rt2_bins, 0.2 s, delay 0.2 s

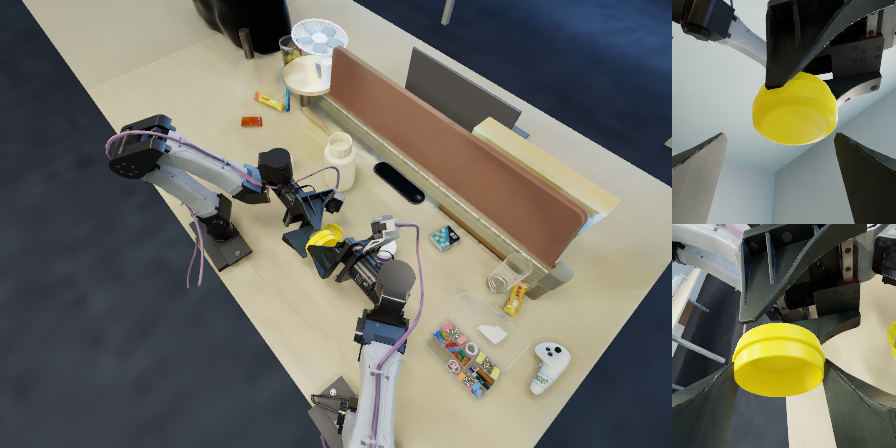R 144 -8 255, 1 100 -2, 75 -2 -66, 63. L 135 26 245, -3 -100 -1, 44 -2 90, 87. Camera -23 -273 877, 30 41 -86, 79 -61 -1

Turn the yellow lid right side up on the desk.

0 128 128 128 128 128 128 190 128 124 128 128 128 128 1
